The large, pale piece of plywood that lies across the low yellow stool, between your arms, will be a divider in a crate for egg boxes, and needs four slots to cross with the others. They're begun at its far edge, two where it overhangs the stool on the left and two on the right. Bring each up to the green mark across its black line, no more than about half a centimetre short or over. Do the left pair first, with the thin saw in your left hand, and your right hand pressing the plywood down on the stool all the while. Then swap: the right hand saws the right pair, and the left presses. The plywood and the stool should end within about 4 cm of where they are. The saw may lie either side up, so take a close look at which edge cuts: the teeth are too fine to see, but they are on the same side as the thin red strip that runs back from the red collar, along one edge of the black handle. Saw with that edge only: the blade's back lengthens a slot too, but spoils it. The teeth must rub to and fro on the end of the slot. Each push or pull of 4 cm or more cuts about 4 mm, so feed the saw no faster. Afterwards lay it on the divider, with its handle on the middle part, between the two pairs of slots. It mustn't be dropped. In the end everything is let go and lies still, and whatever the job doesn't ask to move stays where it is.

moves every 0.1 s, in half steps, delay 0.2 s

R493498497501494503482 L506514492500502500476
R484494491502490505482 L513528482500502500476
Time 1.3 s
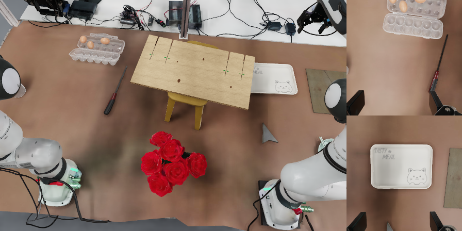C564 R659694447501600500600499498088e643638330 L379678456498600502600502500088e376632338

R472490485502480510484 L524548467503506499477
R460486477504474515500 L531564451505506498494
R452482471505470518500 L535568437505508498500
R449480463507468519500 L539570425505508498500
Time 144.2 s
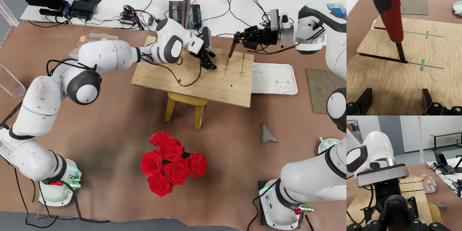C564 R577699444405528516520511597031e639634321 L563737440573568501501501400071e424674366

R487376457518504499490 L504528502
R488380450516504499490 L504528502
R492446470504504500490 L504528502
R496508494492504503490 L504528502
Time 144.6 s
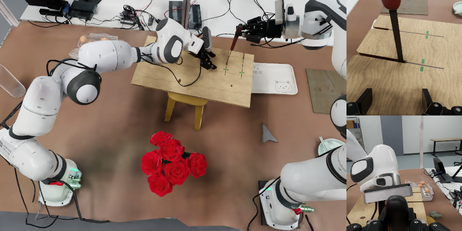C564 R575680441406527519519498598032e638631314 L563737440573568501501501400071e424674366

R499540506488504503490 L504528502
R501572518480504504490 L504528502
R503584523480504506490 L504528502
R502566521484504506490 L504528502
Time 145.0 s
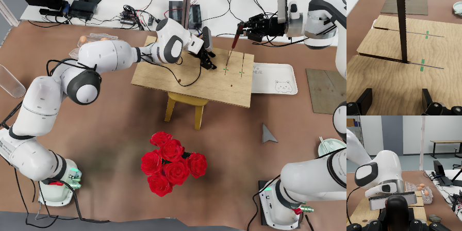C564 R575685440406528518519502598032e638631313 L563737440573568501501501400071e424674366

R502570519484504506490 L504528502
R501570518484504506490 L504528502
R500550515487504505490 L504528502
R496500500496504505490 L504528502
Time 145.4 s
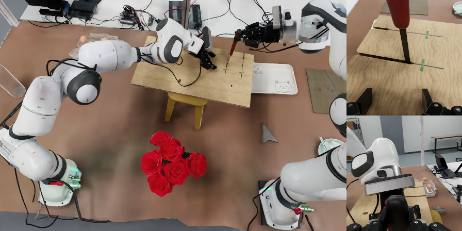C564 R576695442405528516519509598032e639633318 L563737440573568501501501400071e424674366

R491448487505504502490 L504528502
R488406477513504501490 L504528502
R488382468518504499490 L504528502
R486374458518504499490 L504528502
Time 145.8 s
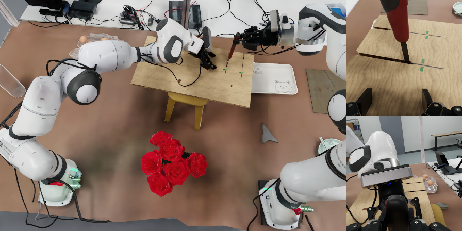C564 R576696442405528516519509598031e639633318 L563737440573568501501501400071e424674366

R485378451516504499490 L504528502
R489444471504504502490 L504528502
R496506494492504503490 L504528502
R498538508487504505490 L504528502
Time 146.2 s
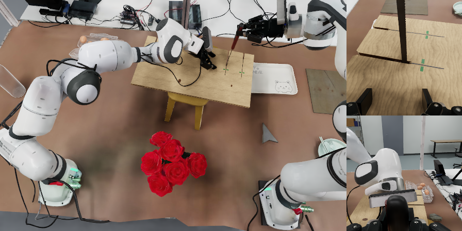C564 R575679438406528519519497598031e638630311 L563737440573568501501501400071e424674366

R501570518481504507490 L504528502
R500582524480504506490 L504528502
R500564520484504506490 L504528502
R500566520484504506490 L504528502
